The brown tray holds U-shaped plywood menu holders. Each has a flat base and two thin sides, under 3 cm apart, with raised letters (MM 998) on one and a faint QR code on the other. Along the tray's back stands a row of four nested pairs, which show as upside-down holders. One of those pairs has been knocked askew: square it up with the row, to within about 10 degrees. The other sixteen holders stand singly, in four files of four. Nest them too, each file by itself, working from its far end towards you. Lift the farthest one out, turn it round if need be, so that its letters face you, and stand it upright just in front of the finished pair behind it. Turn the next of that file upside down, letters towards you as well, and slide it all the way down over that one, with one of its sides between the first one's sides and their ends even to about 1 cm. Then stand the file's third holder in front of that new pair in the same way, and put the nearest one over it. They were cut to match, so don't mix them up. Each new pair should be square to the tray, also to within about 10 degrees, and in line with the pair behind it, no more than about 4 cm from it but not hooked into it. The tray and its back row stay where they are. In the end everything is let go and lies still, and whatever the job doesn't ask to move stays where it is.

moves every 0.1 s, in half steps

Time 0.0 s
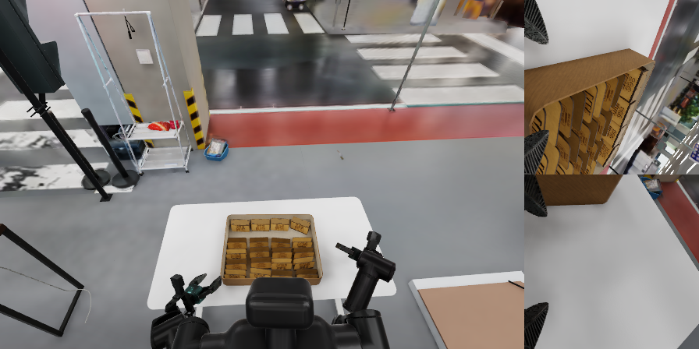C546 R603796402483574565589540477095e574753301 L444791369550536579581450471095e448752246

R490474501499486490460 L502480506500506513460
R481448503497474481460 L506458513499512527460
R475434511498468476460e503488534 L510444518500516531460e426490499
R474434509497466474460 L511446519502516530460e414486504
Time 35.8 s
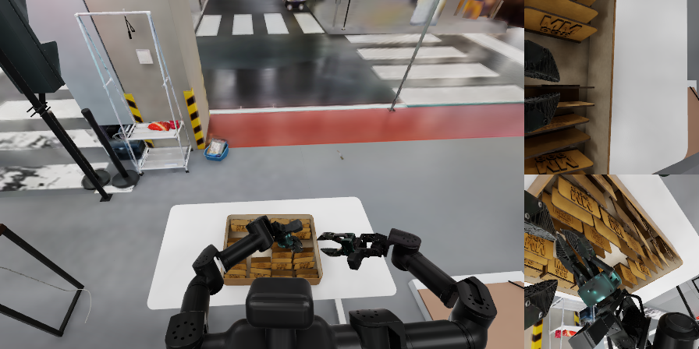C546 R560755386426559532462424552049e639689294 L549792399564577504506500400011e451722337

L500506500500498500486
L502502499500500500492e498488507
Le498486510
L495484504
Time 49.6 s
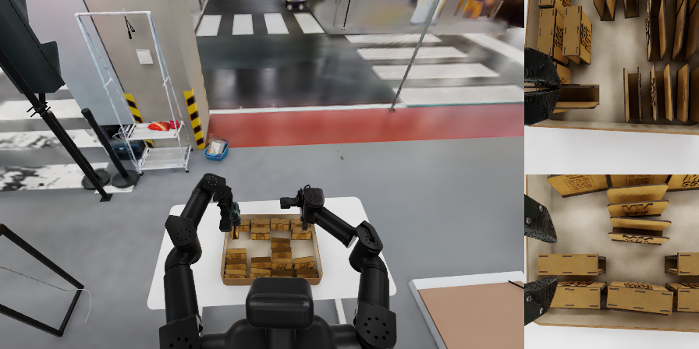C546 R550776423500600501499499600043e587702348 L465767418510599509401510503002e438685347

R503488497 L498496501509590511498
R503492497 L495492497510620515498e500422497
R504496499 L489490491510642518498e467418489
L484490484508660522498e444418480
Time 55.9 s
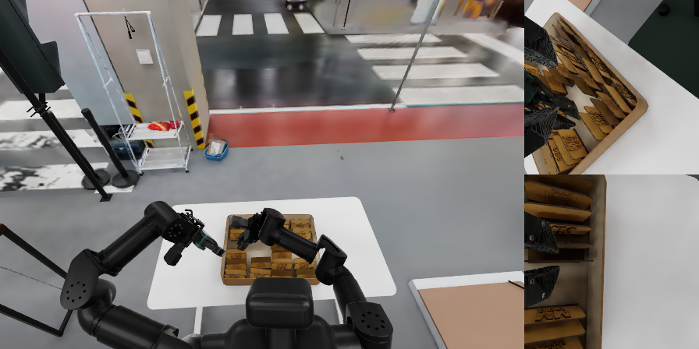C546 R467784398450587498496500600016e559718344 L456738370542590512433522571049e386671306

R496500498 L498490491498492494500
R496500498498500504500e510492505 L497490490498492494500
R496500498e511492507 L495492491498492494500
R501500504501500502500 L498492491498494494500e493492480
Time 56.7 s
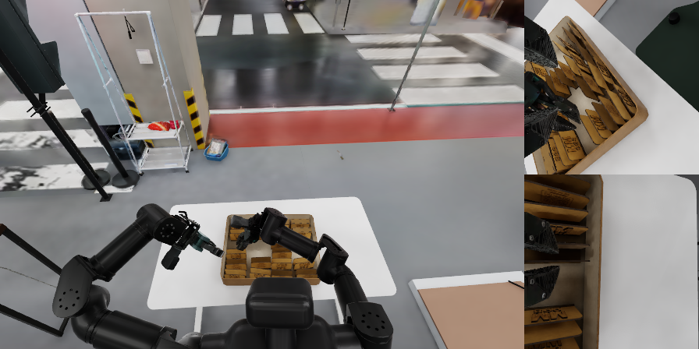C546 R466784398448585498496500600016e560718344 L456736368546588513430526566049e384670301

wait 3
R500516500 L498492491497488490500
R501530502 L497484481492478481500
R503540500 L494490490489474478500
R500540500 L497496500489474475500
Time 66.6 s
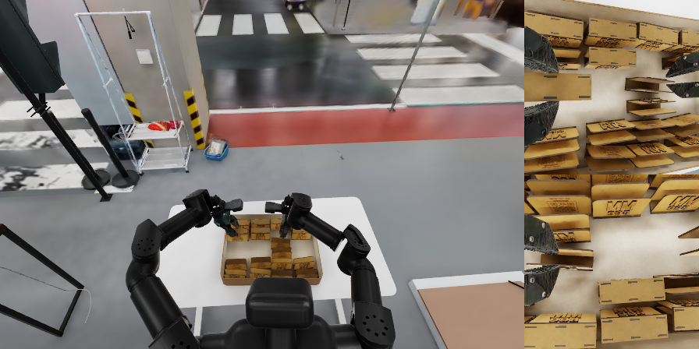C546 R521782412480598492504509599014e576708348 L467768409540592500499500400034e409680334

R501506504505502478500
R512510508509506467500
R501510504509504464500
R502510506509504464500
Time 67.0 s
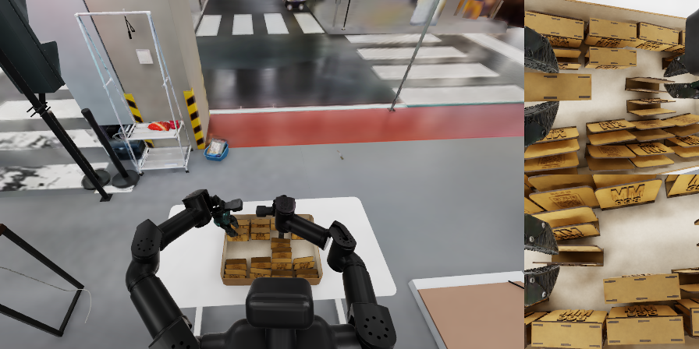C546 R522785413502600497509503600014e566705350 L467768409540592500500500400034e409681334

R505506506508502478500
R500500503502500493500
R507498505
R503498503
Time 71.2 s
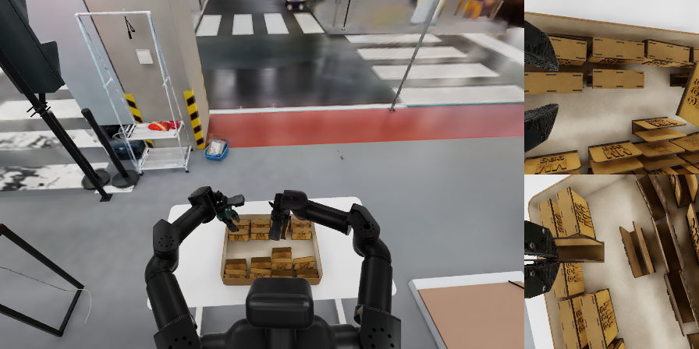C546 R522764417510596525404503526003e583683352 L468775420539592500500500400042e420689341

R501498504491412476499e448484510 L499492498
R500496506491398474499 L500496500
R501494504491392471499
R507492505490392467499e400462503
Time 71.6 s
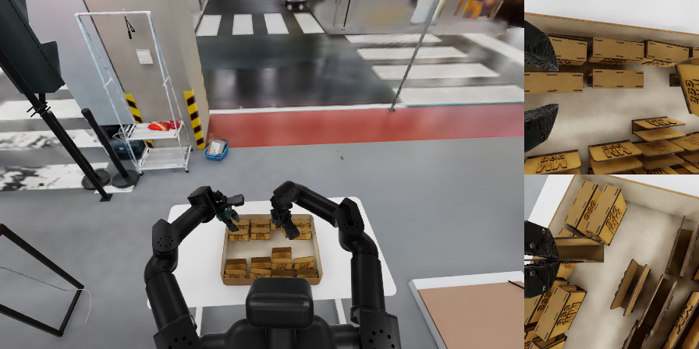C546 R522765417508596526415520452003e569678354 L467774420539592500500500400042e420689341

R507490505490394467499e426452497
R504490502489390465499e461436491
R513490500488374461499e487420488
R517488499487360453499e506412485
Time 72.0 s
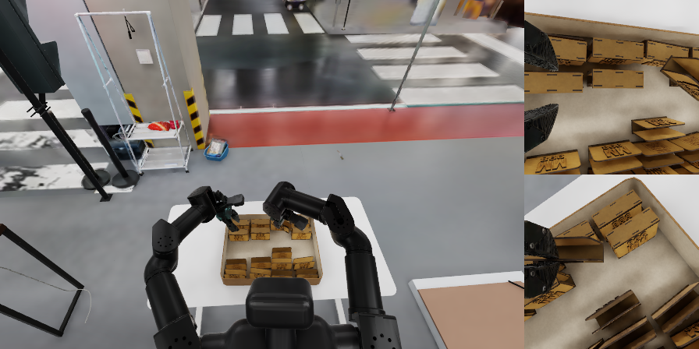C546 R520765419505596527455527415003e562670353 L467774420539592500500500400042e420689341

R520488493488390461499e508430488
R524492482489426468499e507452489
R524494488495466481499e503476495
R510496499500494494499
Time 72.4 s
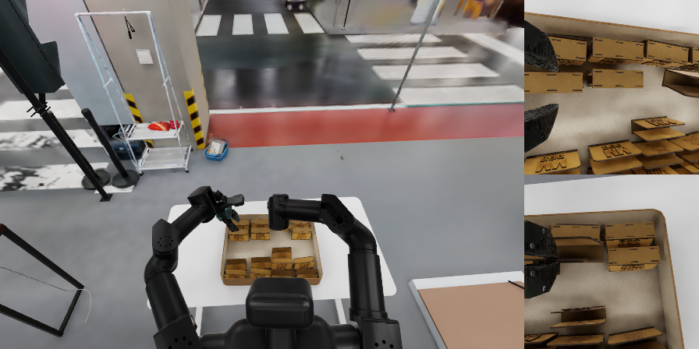C546 R522764417510596525496526403003e563663352 L467774420539592500500500400042e420689341

R503498503
hold
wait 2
R500510506488496508499
R499520511477494517499
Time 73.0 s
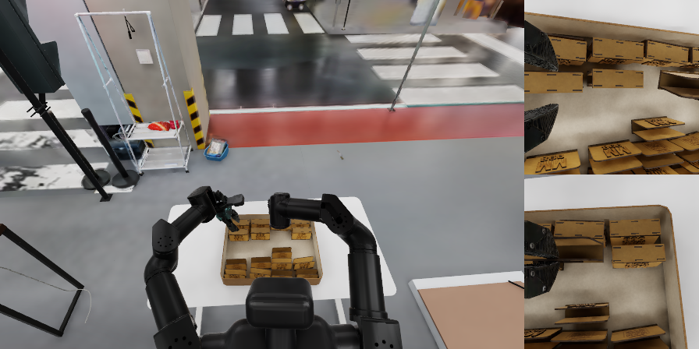C546 R521765417507597521497522402003e563663352 L467774420539592500500500400042e420689341

R511524519476496518499
R509526516474494516499
R509534516480496514499
R507542515485498510499e501562507
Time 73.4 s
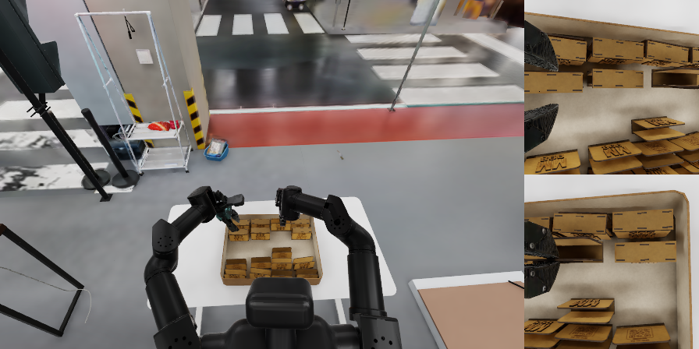C546 R522769420494600505500505400003e565670353 L467774420539592500500500400042e420689341

R504554507490498506499e495564507
R497562505
R497562503
R497562500
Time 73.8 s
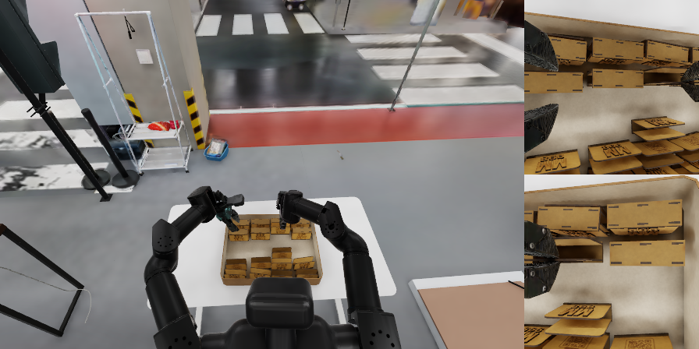C546 R522782422491600500500500400003e563682354 L467774420539592500500500400042e420689341

R499564498
R500564497
R500548497
R500532497
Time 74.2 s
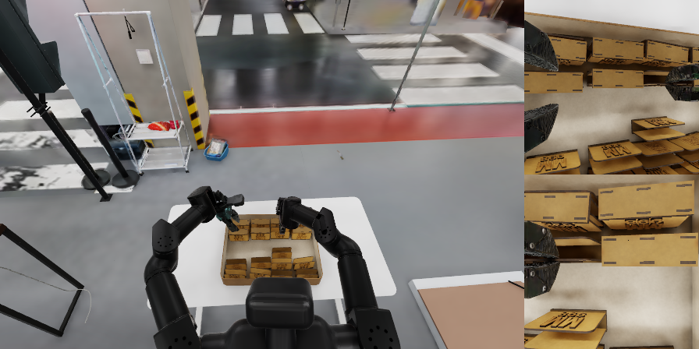C546 R522793422491600500500500400003e559690353 L467774420539592500500500400042e420689341

R500512500502500499514 L528502490500498500472
R500504500500500500511e509514498 L554504480500498500472
R500498500500500500508e510512499 L570504475499502498479
L567504477499502498491
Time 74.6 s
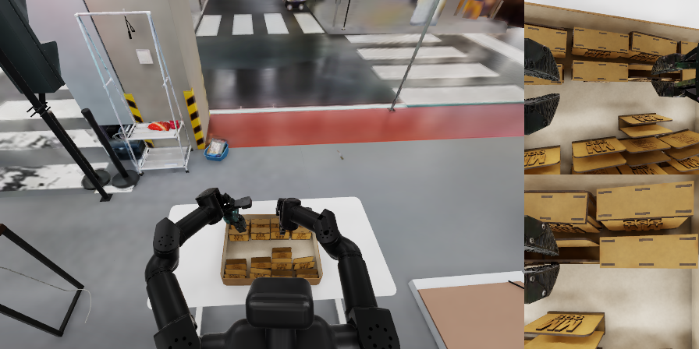C546 R523793422492600501500501400011e560692353 L478775416539592500501499400016e421688341

R497486497 L567506477
R500472500 L566510476
R500448503 L567512474502500499500
R500434500 L567514474
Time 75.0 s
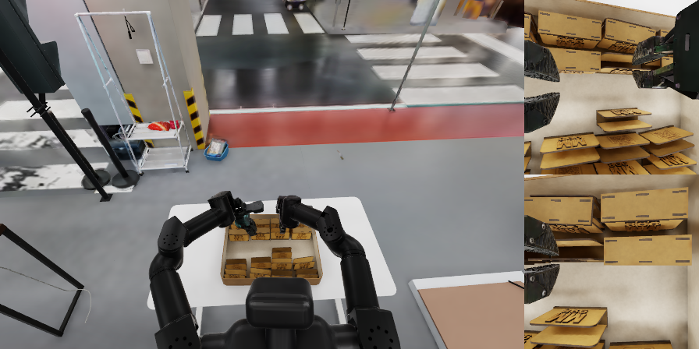C546 R523787422492600500500500400011e564687353 L491777412540592501502500400014e424689343

R519438489502508509538 L559512477e518522506
R539450478503516516538 L550510482e517522504
R553456473503518519530e625474484 L545510483
R548454470502520521513e621484473 L550510482
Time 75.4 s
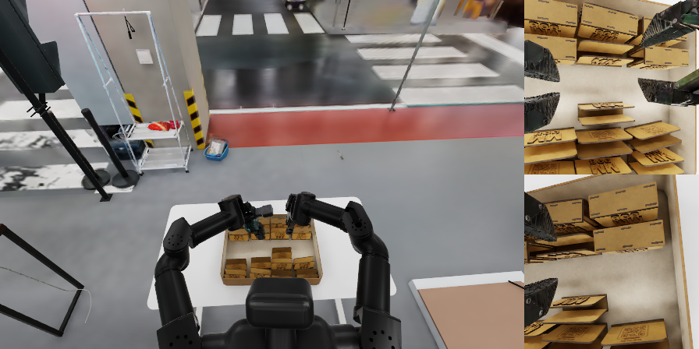C546 R530777417482598504490502401047e582680352 L501779408540592501502500400014e428692344

R547454468502522524500 L554512480500498500500
R535464476501516517500 L541510484
R536466477501518520500 L547510481
R533464474501520526500 L553512482
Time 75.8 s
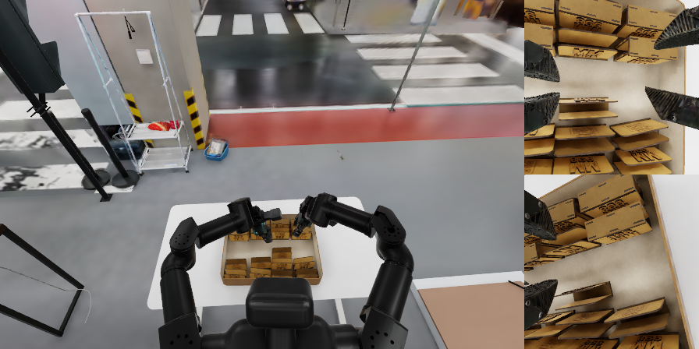C546 R538770412468594509476501403049e601678345 L511781405540592501503500400014e433693345

R534474484499516517500 L543510482
R520484486499512514500 L529508488
R512484487500512516500 L529508491
R518486490499512514500 L532508489e517520499
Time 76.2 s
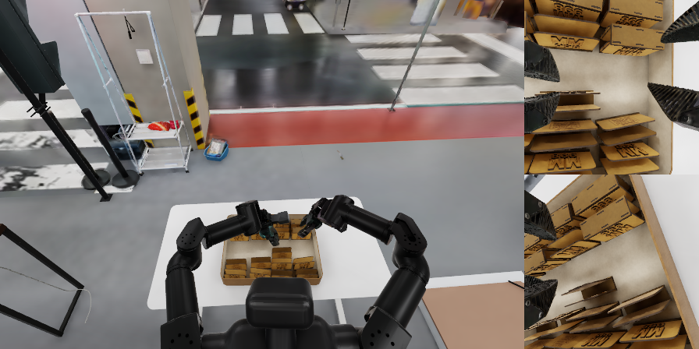C546 R543766409459590512466497406049e611679338 L518782402540592501502500400014e438695346

R512488492499510511500 L524506491e512520498
R508490494499508508500 L519506492
R508490494498508510500 L516504494
R508490494498508513500 L512504498499498498500
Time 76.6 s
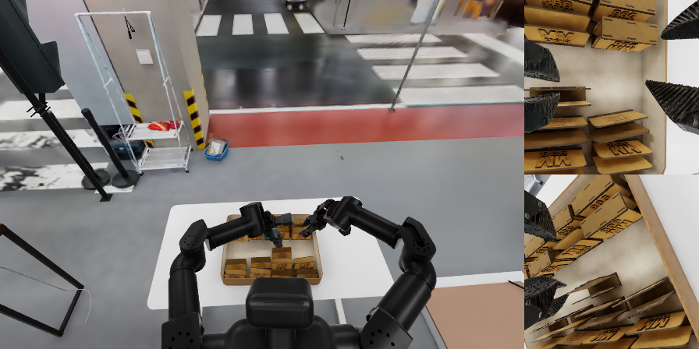C546 R544764408454588513462494408049e615680335 L522783400540592501502500400014e440697346

R510492494499510511500 L509504498
R510492494499510511500 L509504498
R508490494498508513500 L510502497
R507494496499506508500 L509502498
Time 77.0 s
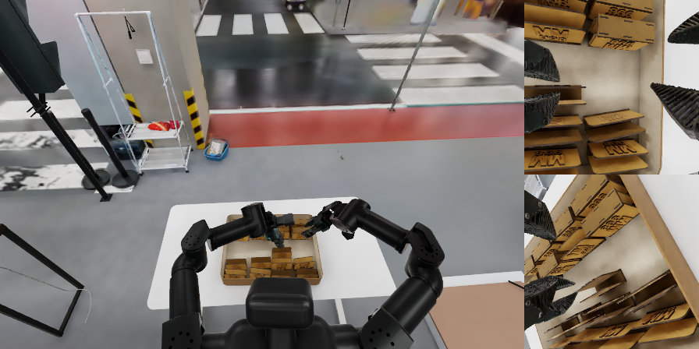C546 R546763407448584515456489411049e620681330 L524784400540591501503499400014e441698346

R502496499
hold
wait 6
R506494495496510514500 L497516500
R511488491494520526500 L496532501
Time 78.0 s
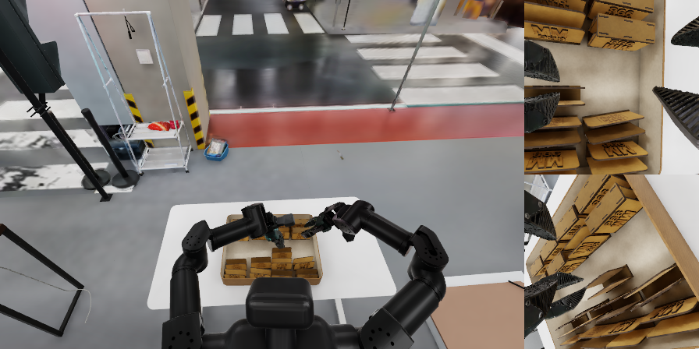C546 R546761406442579517453484413049e622682328 L524786400541591501503499400014e441699346

R518494493492524531500 L497540500
R512496492492520531500 L499540498
R510500497490520529500 L499530498
R507502499489520530500 L499522498
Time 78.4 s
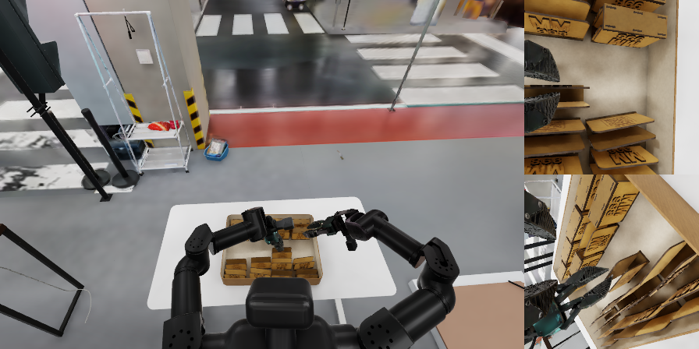C546 R547759405428565523446467423049e628686321 L524792400541591501503499400014e443702345

R504504499491516526500 L500512500503500500486
R506506498491512521500 L499506498503500500486
R504502499491510521500 L499502498500502500492
R503502500491510521500 L497500500
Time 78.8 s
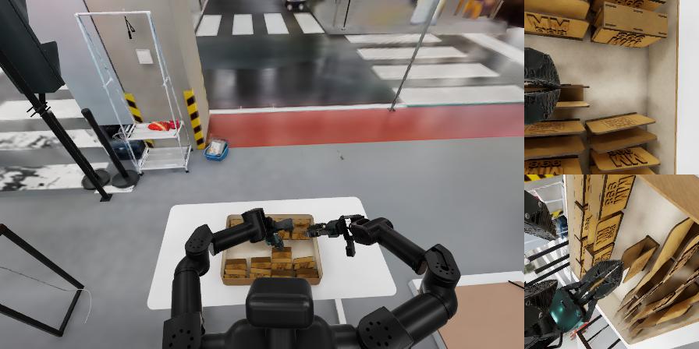C546 R547759405420554526446453430049e629689318 L524793400541591501503500400002e442703345

R503504500491510518500 L497484500
R502504499491508518500 L497468500
R503502500491508521500 L498446501
R504504499491508521500 L501434502e487480503
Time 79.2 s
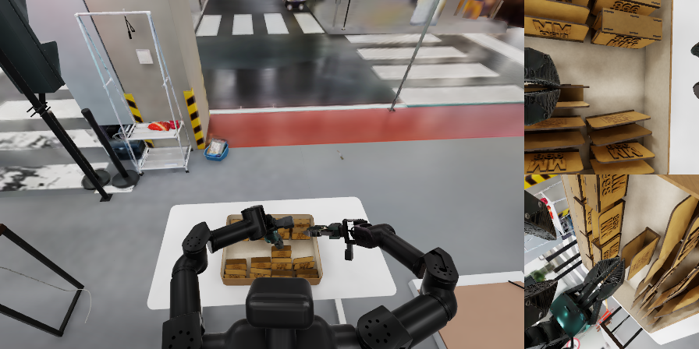C546 R547758405414543528450442436049e629691317 L523786400540592501503500400002e441700345

R503504497490508519500 L503428503e488480502
R502504499488508520500 L504428502
R502504499490506519500 L503428503498492491498
R499506498490504519500 L503428503493486485498
